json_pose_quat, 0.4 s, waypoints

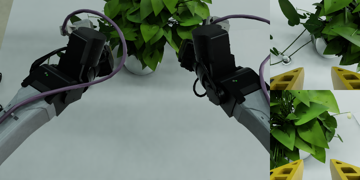R 450 -160 269, 83 3 -56, -13 -96 -24, 34. L 436 91 260, 78 -11 -62, 8 -96 28, 34. Camera -4 -4 876, 48 0 -88, 0 -100 0
{"right": {"position": [0.450, -0.160, 0.269], "rotation": [0.076, -0.875, 0.112, -0.465], "gripper": 0.034}, "left": {"position": [0.436, 0.091, 0.260], "rotation": [0.108, 0.894, 0.098, 0.424], "gripper": 0.034}}

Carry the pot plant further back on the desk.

{"right": {"position": [0.416, -0.167, 0.268], "rotation": [0.059, -0.897, 0.035, -0.436]}, "left": {"position": [0.417, 0.108, 0.266], "rotation": [0.052, 0.899, 0.031, 0.433]}}
